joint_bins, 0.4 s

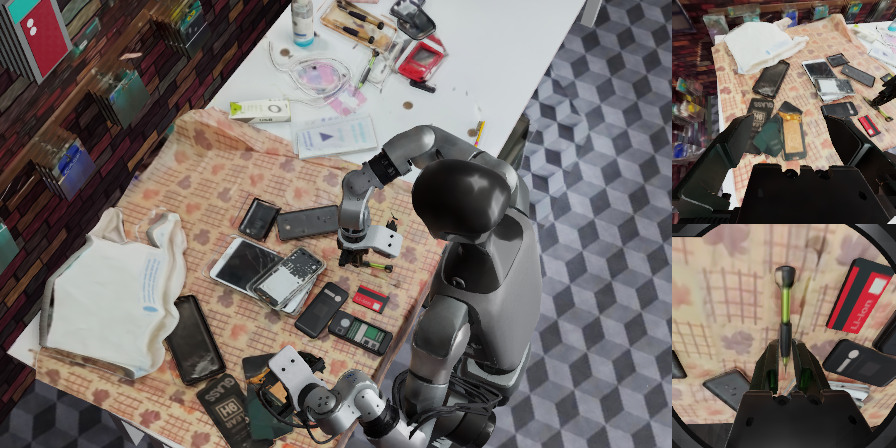R joints -86 -33 83 19 -28 -47 63, 240 -47 17, -8 -1 -100, -22 97 1, 13. L joints -5 48 54 -42 1 86 -83, 221 282 176, 75 -31 -58, -34 -94 6, 82. Camera -142 765 1684, 24 -45 -86, -88 -47 0

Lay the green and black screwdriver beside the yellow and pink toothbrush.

116 100 121 92 160 142 153 0 128 128 128 128 128 128 128 255
